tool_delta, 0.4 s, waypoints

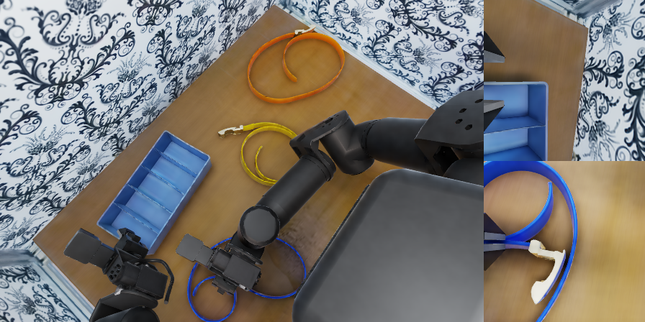R -40 798 -77, -12 97 -19, 44 23 87, 4. L -303 723 10, -55 77 33, 52 0 85, 41. Camera 840, 0 96 29, 100 0 0

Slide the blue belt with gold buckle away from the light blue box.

R490528495498500501496 L500500500500500500499
